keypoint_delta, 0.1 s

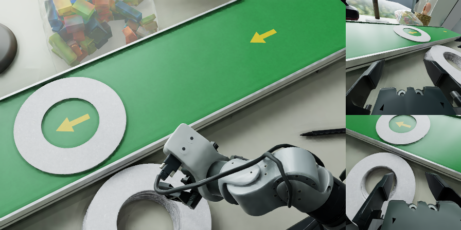R -2 606 253, -61 67 42, 57 1 82, 65. L -239 622 142, 7 28 96, 98 -19 -2, 83. Camera 673, 0 86 51, 100 0 0

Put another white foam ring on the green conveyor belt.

R508507495497500494500500503 L500500500
